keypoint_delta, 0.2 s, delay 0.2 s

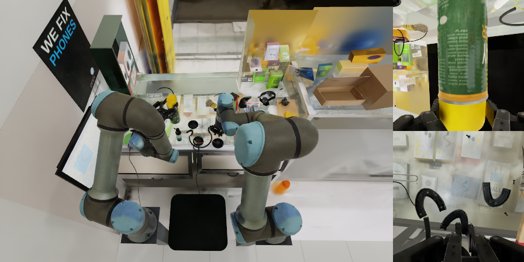R 127 1076 634, 0 100 0, 100 0 10, 11. L -149 912 746, 51 1 86, -86 0 51, 64. Camera 1090, -1 85 52, 100 1 0

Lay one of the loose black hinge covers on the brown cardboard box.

R499498499510499503489499501 L501502500513502492487501507
